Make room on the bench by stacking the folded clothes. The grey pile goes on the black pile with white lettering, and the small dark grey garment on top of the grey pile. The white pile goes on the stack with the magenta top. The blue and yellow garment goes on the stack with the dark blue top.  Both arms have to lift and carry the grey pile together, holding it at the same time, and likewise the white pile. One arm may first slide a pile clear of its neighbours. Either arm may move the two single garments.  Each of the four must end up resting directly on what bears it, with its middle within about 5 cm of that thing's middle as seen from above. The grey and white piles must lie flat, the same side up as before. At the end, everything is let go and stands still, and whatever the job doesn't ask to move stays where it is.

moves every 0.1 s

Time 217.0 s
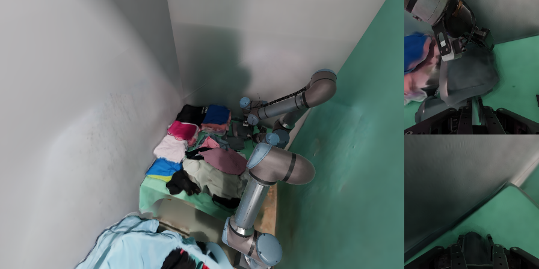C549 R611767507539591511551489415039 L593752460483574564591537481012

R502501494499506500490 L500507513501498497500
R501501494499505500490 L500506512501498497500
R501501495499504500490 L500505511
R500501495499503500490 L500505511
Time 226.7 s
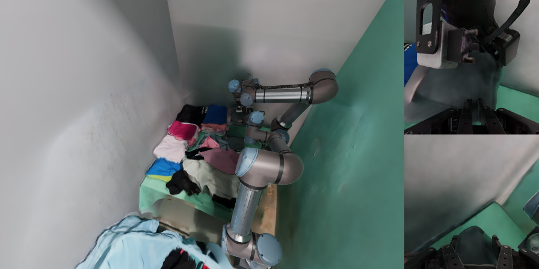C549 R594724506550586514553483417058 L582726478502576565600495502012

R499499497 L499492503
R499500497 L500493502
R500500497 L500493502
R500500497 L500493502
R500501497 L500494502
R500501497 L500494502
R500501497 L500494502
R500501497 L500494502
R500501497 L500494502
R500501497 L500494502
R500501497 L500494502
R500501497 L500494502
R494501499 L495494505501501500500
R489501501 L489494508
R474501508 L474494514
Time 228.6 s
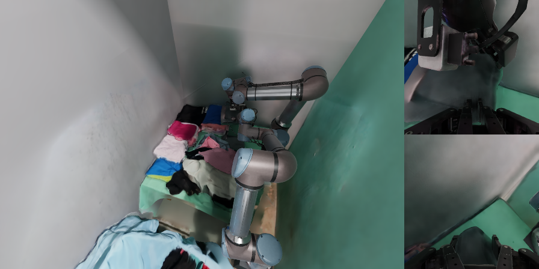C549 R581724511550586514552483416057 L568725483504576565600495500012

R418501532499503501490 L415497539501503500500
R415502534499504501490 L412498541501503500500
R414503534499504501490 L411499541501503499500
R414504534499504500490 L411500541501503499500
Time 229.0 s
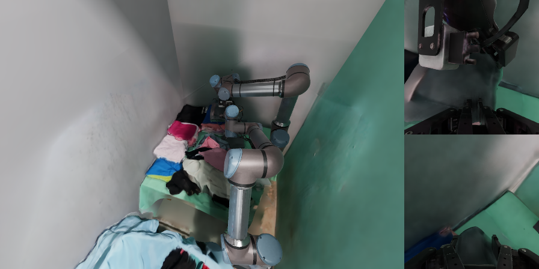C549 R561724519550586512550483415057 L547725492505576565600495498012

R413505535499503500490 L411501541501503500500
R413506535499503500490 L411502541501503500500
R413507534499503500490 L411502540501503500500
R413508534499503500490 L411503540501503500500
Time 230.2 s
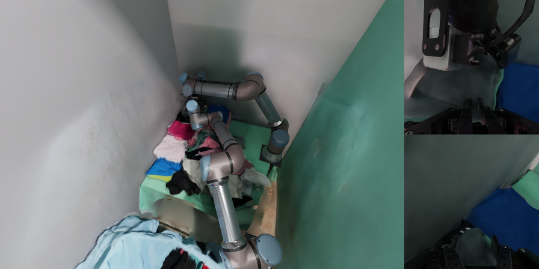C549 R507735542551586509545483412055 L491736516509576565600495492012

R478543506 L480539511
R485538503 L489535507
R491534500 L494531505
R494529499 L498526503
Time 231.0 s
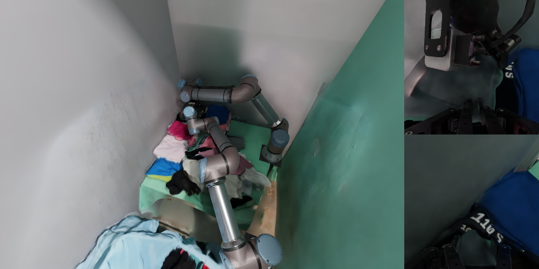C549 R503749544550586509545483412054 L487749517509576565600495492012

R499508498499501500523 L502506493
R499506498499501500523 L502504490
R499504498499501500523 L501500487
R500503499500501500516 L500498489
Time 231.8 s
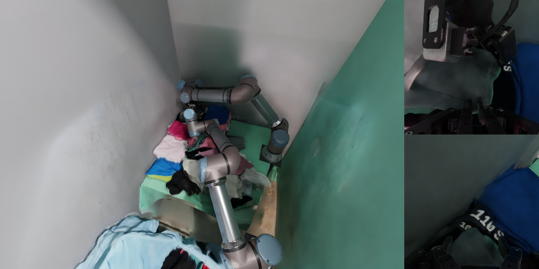C549 R502751543550586508544483412077 L487751514510576565599495491012

L499498499
hold
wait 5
R499495500 L500497500
R499492500 L500493499
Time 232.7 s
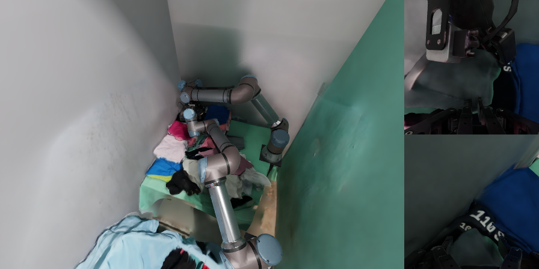C549 R503751543551586508544483412077 L487750514510575565599495491012

R499482499 L499484496
R499473499 L497475494500501500500
R500458492500502502460 L493462485500502500540
R502446486501504504460 L489453478499503500540
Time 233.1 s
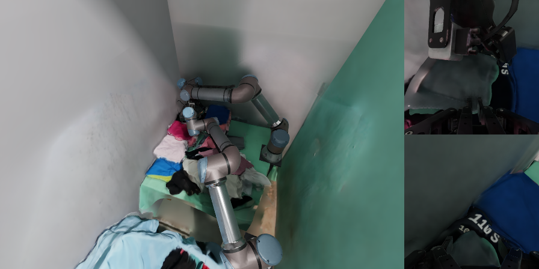C549 R503746543551586508544482412077 L487746513510575565599495491012

R507437470501508507460 L481447464498504501540
R511432457502512509490 L474445452497505501540
R520435439502515511473 L464450436496506502527
R527441424502517512487 L456456423495506502511
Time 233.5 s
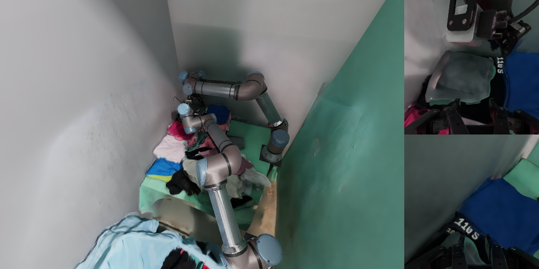C549 R505729534545589505537487408036 L480732502512577563599496487052

R535451412502517513500 L449466412495507502500
R541461405502517513500 L444474404495507502500
R546473401502516513500 L441483399495506502500
R549483400502516512500 L440489397495506502500
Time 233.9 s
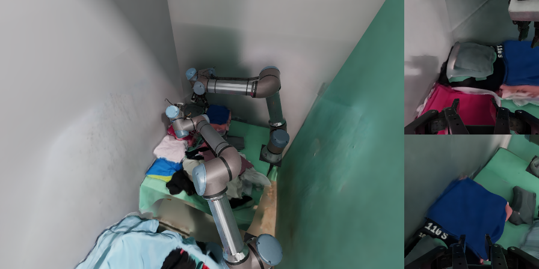C549 R513719515537593502526491404035 L469725483513579560598497482055

R552493400502516512500 L440496396495506502500
R555501402501515512500 L440501395495506502500
R557510405501515512500 L440507395495506502500
R559518409501515512500 L440512394495506502500
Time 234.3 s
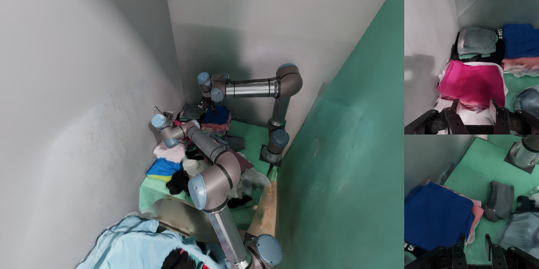C549 R527717488526597499512495401035 L453724455515582555597498477055

R560529417500516513500 L442519396495506502500
R561538424500517513500 L444524398495506502500
R556544437500516513500 L452527408495506502500
R552546448500515512500 L458528418496506502500
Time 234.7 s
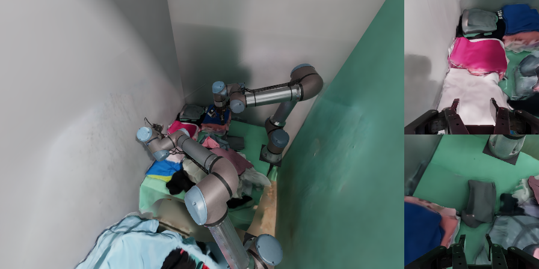C549 R541725470515599497499497400035 L439729431516585551596499472055

R541541463500512510500 L469524437496505502500
R532535474500509508500 L477521452497504502500
R520524484500506505500 L486514469498503501500
R512515491500504503500 L491509481
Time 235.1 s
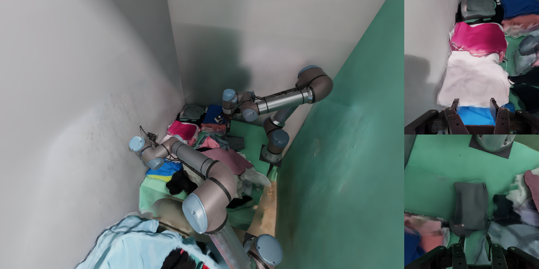C549 R550734463507600496491496400035 L433734418517586548595499468055

R506508495 L495506490
R503504497 L498503495
R501502498 L499502498
L500502499
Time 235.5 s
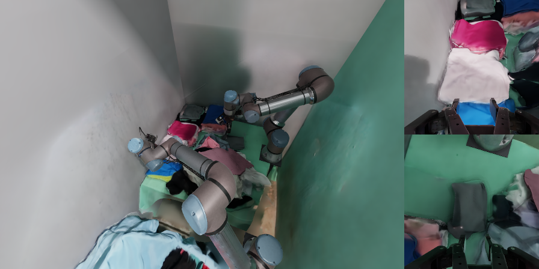C549 R551735462506600496490496401035 L432735416517586548595500468055

L500502499
hold
hold
hold
R503506500500499499540
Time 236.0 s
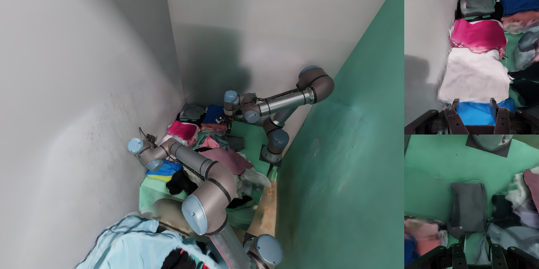C549 R551735462506600496490496401035 L432735416517586548595499468055

R507512500500499499540
R516528500500498498540
R525542499500498497540
R532554499500498496539
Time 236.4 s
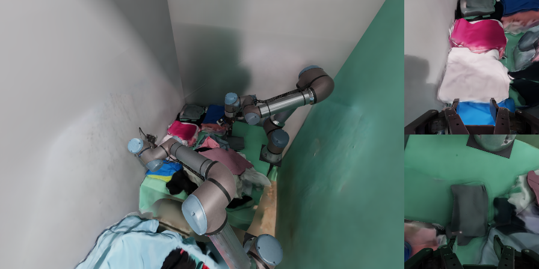C549 R553739462507600496490496401063 L432735416517586548595499468055

R536562498501497496525
R536565498501498496513
R533566498501498496513
R528563498500498497500
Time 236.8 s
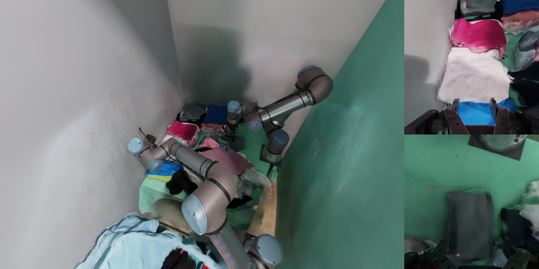C549 R562756461511599496492497400088 L432735416517586548595499468055

R523560497
R517552497
R512544498
R508533499
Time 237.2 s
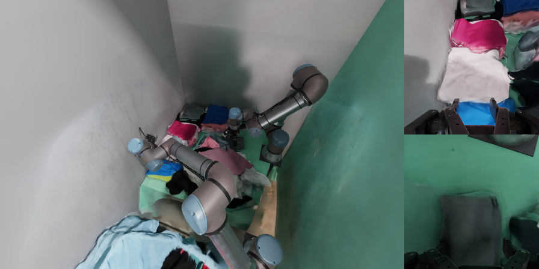C549 R567769460512599496493497400088 L432735416517586548595499468055

R505524499
R502513500500500500482
R501504500500500500482
R501499500500500500464
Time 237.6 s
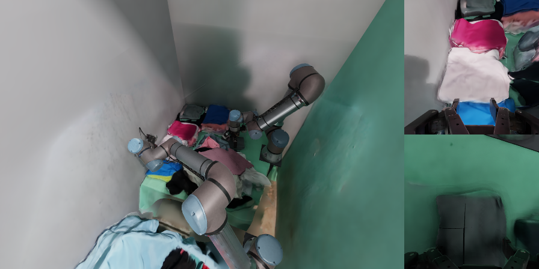C549 R567773460512599496493497400084 L432735416517586548595499468055

R500495500500500500464
R500492501500500500460
R500491502500500500460
R500492502500500500460
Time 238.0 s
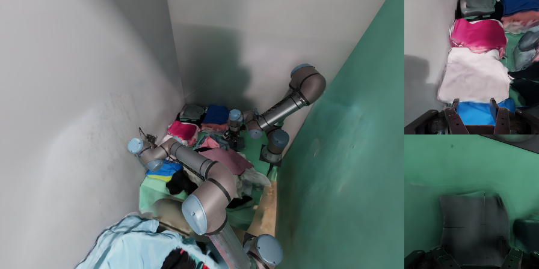C549 R567771460512599496493497400076 L432735416517586548595499468055

R499494501500500500460
R500496501500500500460
R500497501500500500460
R500498501500500500460
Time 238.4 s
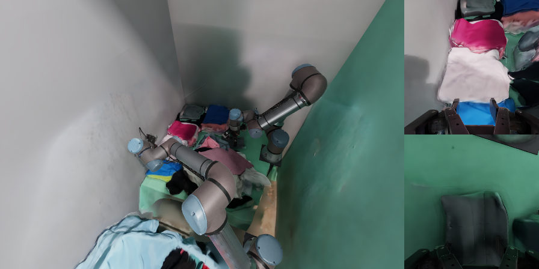C549 R567770461512599496493497400069 L432735416517586548595499468055

R500499500500500500460
R500499500500500500460
R500499500500500500460
hold
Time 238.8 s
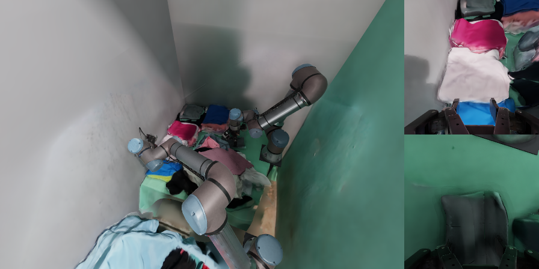C549 R567770461512599496493497400068 L432735416517586548595499468055

hold
hold
hold
hold
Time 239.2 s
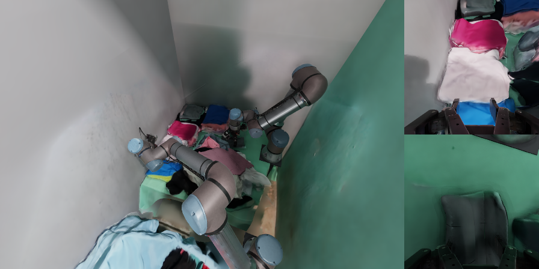C549 R567770461512599496493497400067 L432735416517586548595499468055

hold
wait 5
R500499500
hold
R500498500
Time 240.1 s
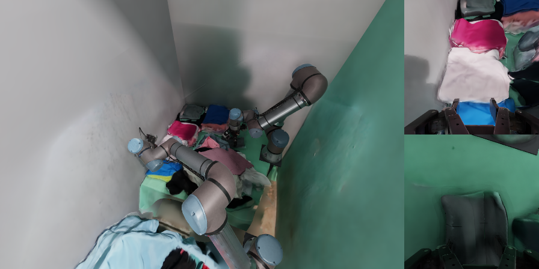C549 R567770461512599496493497400066 L432735416517586548595499468055

R501498500
R501497500
R502495503500500499460
R503493506500500499460
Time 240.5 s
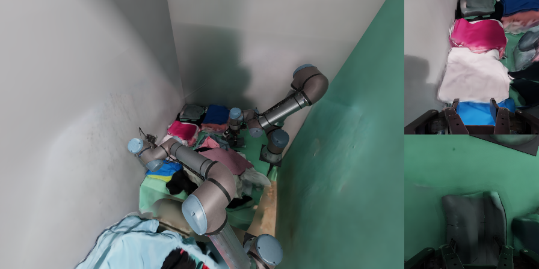C549 R567768461511599496493497400058 L432735416517586548595499468055

R504492507500500499460
R504494506500500499460
R503496505500500499460
R503497504500500499460
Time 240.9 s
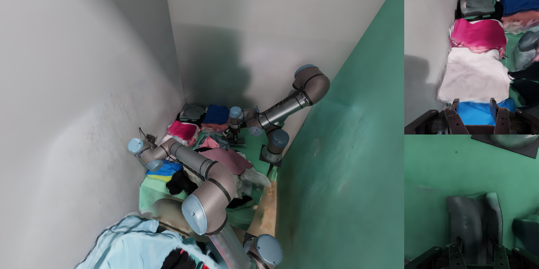C549 R567767462512599496493497400044 L432735416517586548595499468055

R502499502500500500460
R502499501500500500461
R501500500500500500465
R502500499500500500469
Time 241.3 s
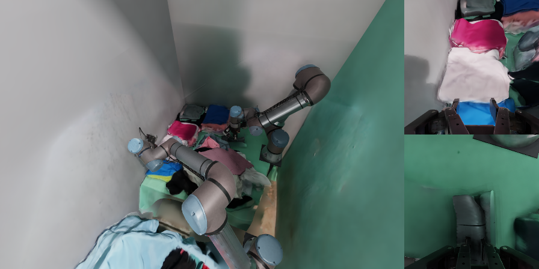C549 R567766463511599497493498400013 L432735416517586548595499468055

R503499502499500499484
R500500500500500500492
R500500500500500500492
R500500500500500500492
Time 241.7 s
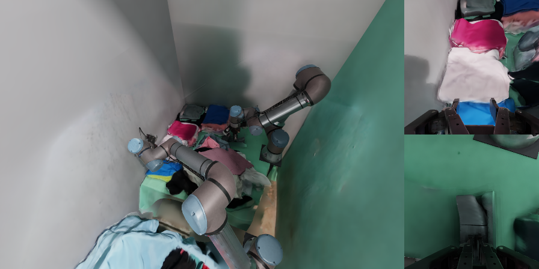C549 R567766464511599497493498400009 L432735416517586548595499468055

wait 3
R500498500
R500495500
R500487500
R499478501500500499492
R498466502499500497492
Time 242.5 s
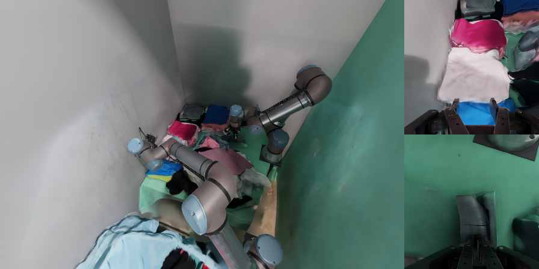C549 R568764463511599497493498400009 L432735416517586548595499468055

R497457503498500495492
R496451504497500493492
R496447504497500492492
R497454504497500493492
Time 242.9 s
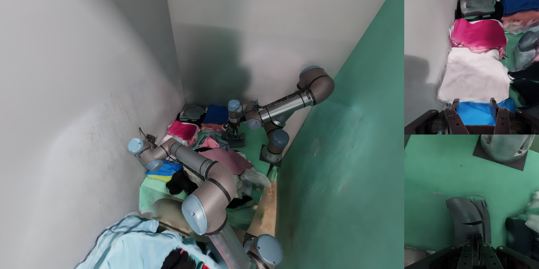C549 R567753464517598495493496400009 L432735416517586548595499468055

R497461504498500494492
R498473503498500496492
R499483502
R499491501
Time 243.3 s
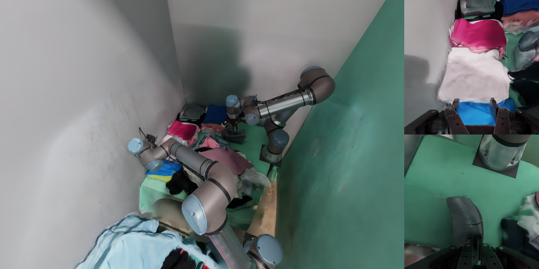C549 R566745465521598493493495400009 L432735416517586548595499468055

R499495501
R499498500
hold
hold
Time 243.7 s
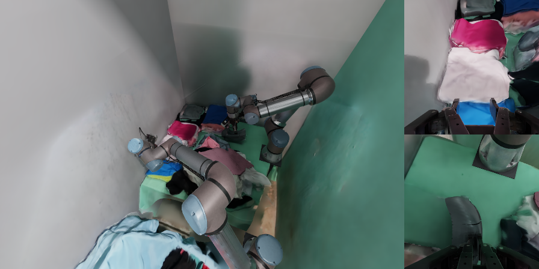C549 R566744465521597493493494400009 L432735416517586548595499468055

hold
hold
hold
hold
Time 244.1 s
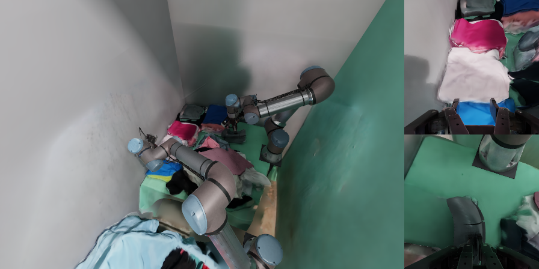C549 R566744465521597493493494400009 L432735416517586548595499468055

hold
hold
hold
hold
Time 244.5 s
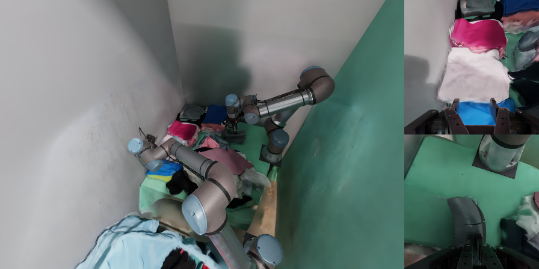C549 R566744465521597493493494400009 L432735416517586548595499468055

hold
hold
hold
hold
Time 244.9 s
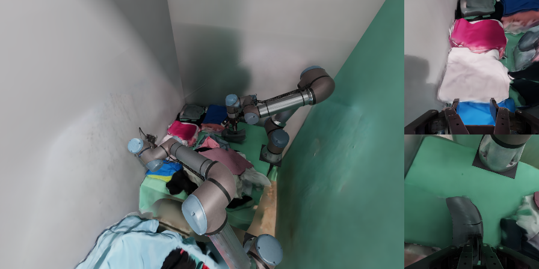C549 R566744465521598493493494400009 L432735416517586548595499468055

hold
hold
hold
hold
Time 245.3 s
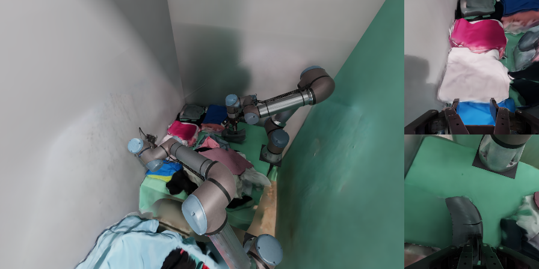C549 R566744465521597493493494400009 L432735416517586548595499468055

hold
hold
hold
hold
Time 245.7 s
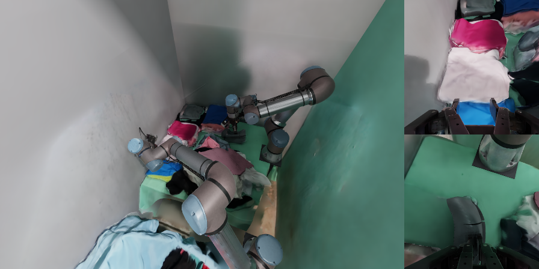C549 R566744465521597493493494400009 L432735416517586548595499468055

hold
hold
hold
hold
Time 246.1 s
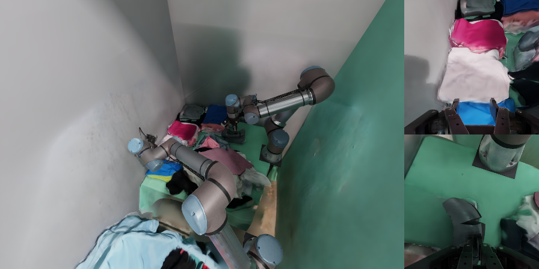C549 R566744465521597493493494400009 L432735416517586548595499468055

hold
hold
hold
hold
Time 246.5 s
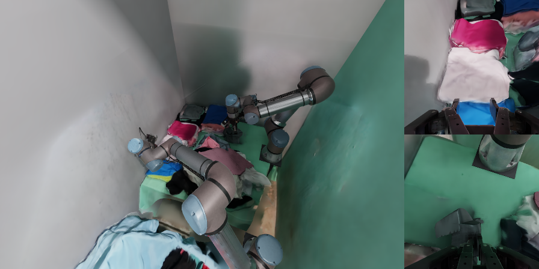C549 R566744465521597493493494400009 L432735416517586548595499468055

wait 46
R498493501
R495486502
R488468505
R481452507
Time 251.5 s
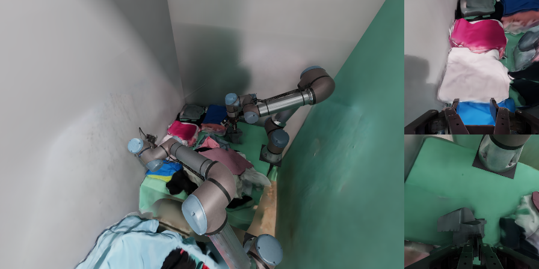C549 R565741465521598493493494400009 L432735416517586548595499468055

R470440512501500501492
R462433517501501501492
R448435527502502502492
R437438535503503503492
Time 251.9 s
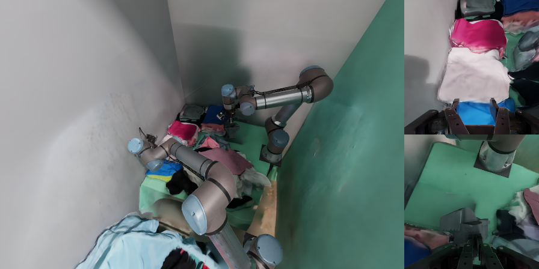C549 R556726469520598494492495400009 L432735416517586548595499468055

R427443542504504503492
R421446547504505504492
R417453551504505504492
R416458553504505504492
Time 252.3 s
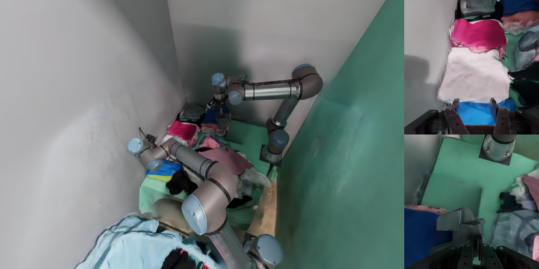C549 R537713479516599496488498401009 L432735416517586548595499468055

R415471556503505504492
R416482558503505503492
R416494560502504503492
R416502561501504502492
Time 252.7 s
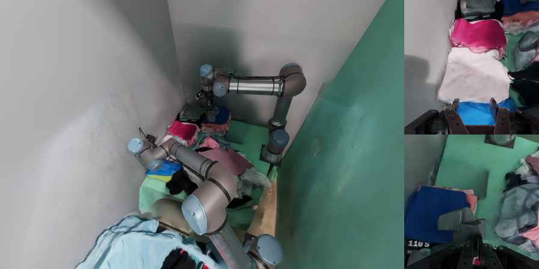C549 R516707493513599498484500401009 L432735416517586548595499468055

R416507562501503502492
R416509562500503502492
R421513560500503502492
R426516556500503501492
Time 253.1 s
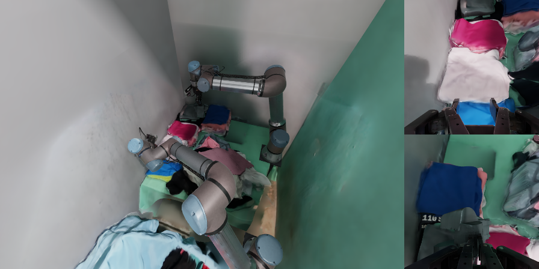C549 R496708507511599498482500402009 L432735416517586548595499468055

R438523548
R448528541
R461531536
R470533533
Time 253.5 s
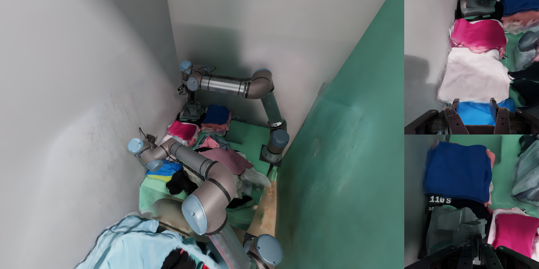C549 R483714518511599498480500402009 L432735416517586548595499468055

R482531534499500500492
R491528536
R498526537497500501492
R503524537496500501492
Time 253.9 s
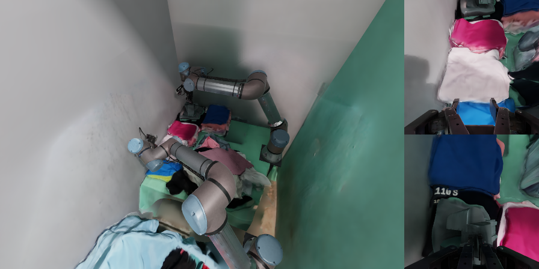C549 R480720525510599497480499402009 L432735416517586548595499468055

R505525535495501501492
R506526533495501501492
R506528529494501501492
R505530525494501501492
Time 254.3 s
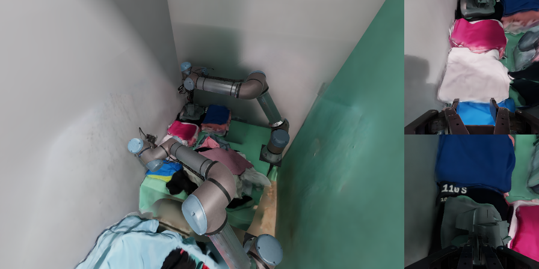C549 R481725533509599494480495402009 L432735416517586548595499468055

R505531520495500500492
R504531515495500500492
R503527511496500500492
R502523507497500500492
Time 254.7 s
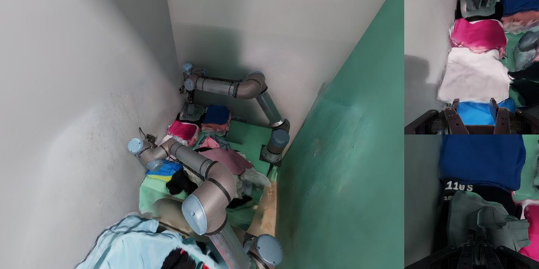C549 R481731539508599489479491403009 L432735416517586548595499468055

R502518504498500499526
R502513501498500499525
R501510499499500499525
R501508498499500499525
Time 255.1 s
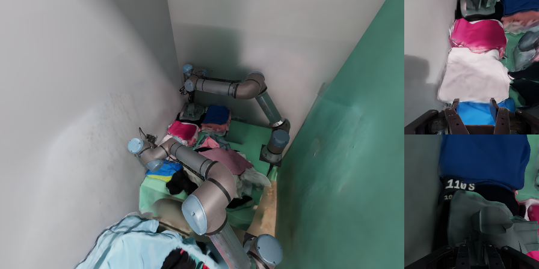C549 R482734540508599488479490403026 L432735416517586548595499468055

R501506499499500499514
R501504499
R501504499
R501503499
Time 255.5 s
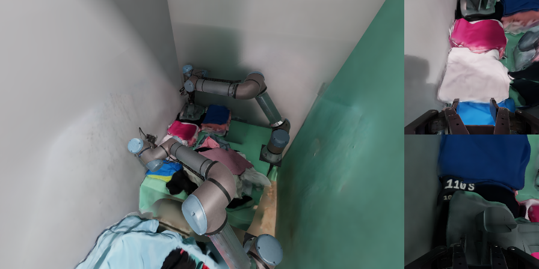C549 R482735539508599488479490403034 L432735416517586548595499468055

hold
hold
hold
hold
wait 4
